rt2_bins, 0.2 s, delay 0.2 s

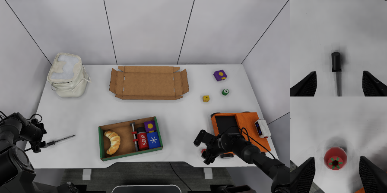R 179 -266 37, 7 9 -99, 79 -61 1, 56. L 228 470 69, 2 2 -100, 94 34 2, 58. Camera 10 19 856, 49 -1 -87, -1 -100 0

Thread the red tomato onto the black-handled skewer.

0 128 128 124 128 128 128 115 128 128 128 128 128 128 106
